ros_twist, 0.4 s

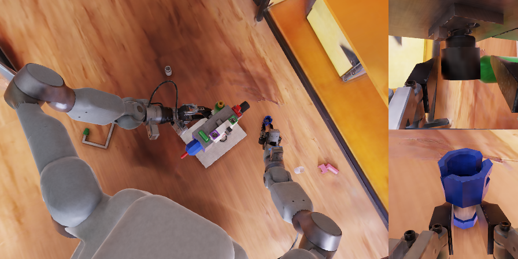R 565 -121 24, 77 39 -50, 46 -89 1, 21. L 432 113 217, 54 -75 -38, -40 17 -90, 48. Camera 122 3 1427, 19 10 -98, 46 -89 0

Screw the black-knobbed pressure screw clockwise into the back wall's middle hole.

right_twist: {linear: {x: 0.000, y: 0.000, z: 0.000}, angular: {x: 0.00, y: 0.00, z: 0.00}}
right_gripper: {position: 0.000}
left_twist: {linear: {x: -0.002, y: 0.003, z: -0.003}, angular: {x: 0.30, y: 0.65, z: 0.01}}
left_gripper: {position: 0.048}
